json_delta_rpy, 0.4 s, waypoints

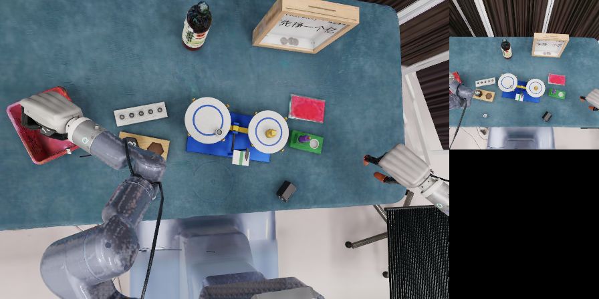R 325 -375 152, -18 19 -97, 72 69 0, 34, tips -14 95 124, -27 129 139, -29 76 89, -43 78 74, -58 79 61. L 444 457 108, -23 23 -95, 82 57 -6, 40, tips 7 91 124, 26 125 144, 23 80 76, 40 82 68, 57 81 60. Camera 350 246 894, 5 -25 -97, -3 -97 25

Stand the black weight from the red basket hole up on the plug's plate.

{"right": {"position": {"x": 0.1, "y": 0.1, "z": 0.0}, "grip": 0.38, "index": {"index_x": 0.0, "index_y": -0.3, "index_z": 0.0}}, "left": {"position": {"x": -33.5, "y": -27.5, "z": 22.4}, "rotation": {"roll": -17.1, "pitch": 0.1, "yaw": -2.8}, "grip": 0.00, "thumb": {"thumb_x": 0.2, "thumb_y": -0.8, "thumb_z": 0.9}}}
